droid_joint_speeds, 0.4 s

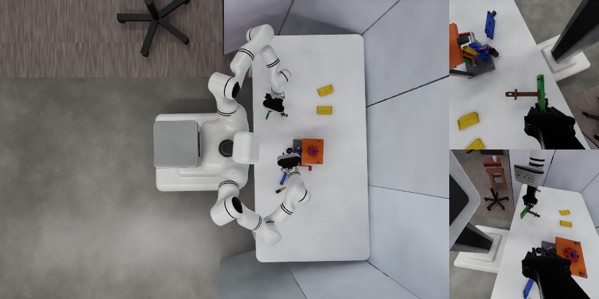R joints 41 100 -105 -101 -111 -90 134, 278 -26 187, -1 49 -87, 98 18 8, 18. L joints -32 -65 147 104 108 55 -118, 234 241 67, 0 -17 -99, -92 38 -7, 10. Camera -17 -50 2007, 0 3 -100, 100 -2 0

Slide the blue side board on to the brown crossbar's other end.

[-1.31, -0.11, 0.31, -0.08, 0.09, 0.41, -0.73, 0.68, 0.11, -0.26, 0.09, -0.30, 0.21, -0.07, -0.14, 1.00]
